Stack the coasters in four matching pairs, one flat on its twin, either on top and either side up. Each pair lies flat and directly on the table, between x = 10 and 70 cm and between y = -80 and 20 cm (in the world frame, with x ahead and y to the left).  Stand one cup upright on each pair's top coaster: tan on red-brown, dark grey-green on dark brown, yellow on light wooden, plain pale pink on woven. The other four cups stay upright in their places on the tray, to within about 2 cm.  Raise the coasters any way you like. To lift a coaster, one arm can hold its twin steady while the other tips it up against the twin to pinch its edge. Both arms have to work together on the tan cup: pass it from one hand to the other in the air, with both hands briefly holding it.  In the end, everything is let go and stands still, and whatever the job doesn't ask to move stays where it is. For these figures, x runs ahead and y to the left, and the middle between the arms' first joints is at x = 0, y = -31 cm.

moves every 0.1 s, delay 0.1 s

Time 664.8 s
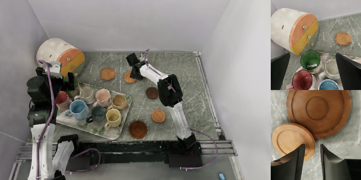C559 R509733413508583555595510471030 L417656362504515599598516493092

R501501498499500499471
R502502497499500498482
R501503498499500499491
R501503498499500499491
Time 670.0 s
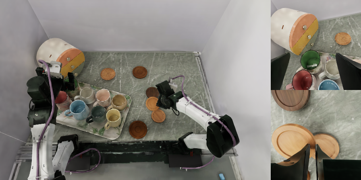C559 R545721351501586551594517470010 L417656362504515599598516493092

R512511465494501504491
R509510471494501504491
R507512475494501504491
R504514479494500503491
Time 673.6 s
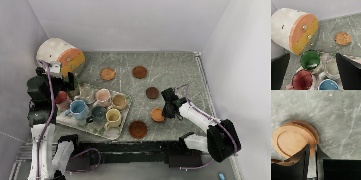C559 R552732340504593536593510464010 L417656362504515599598516493092

R502505499
R502503500499498499514
R502501499498498498512
R503502498498498498511
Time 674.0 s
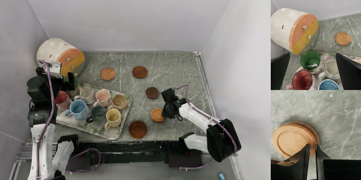C559 R552732340504593536593510464021 L417656362504515599598516493092

R502502498498497498500
R503502498498498498500
R502501498498498498500
R502501498498498498500
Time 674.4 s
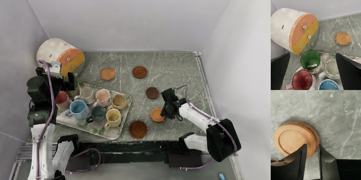C559 R552733340504593536593510465021 L417656362504515599598516493092

R502500498
R501500499
R501499499
hold
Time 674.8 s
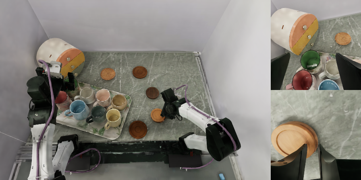C559 R553733340504594535594508466021 L417656362504515599598516493092

hold
hold
R499498502
R499498502
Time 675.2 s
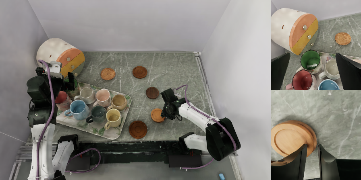C559 R553733339505594534594507466021 L417656362504515599598516493092

R499498502
R499489503505500502500
R499481503509500504500
R499472503513500506500
R500469502515500507500
R490470491510501504500
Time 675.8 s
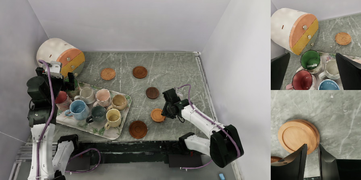C559 R552726341500589545593517468021 L417656362504515599598516493092

R481473481504502502500
R471483472499504500500
R469490471499507500500
R475499473499510499500
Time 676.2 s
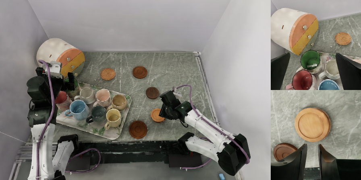C559 R544719335495588548594520473021 L417656362504515599598516493092

R477504474499512499506
R476504477500514500506
R475502479501513501505
R476504482502513501500
